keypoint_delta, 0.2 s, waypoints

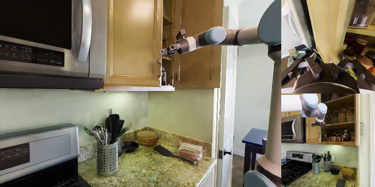R 108 -192 791, -94 34 2, 2 1 100, 85. Camera 494, 0 4 100, 100 -2 0

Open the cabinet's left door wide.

R510499472499501507501499498
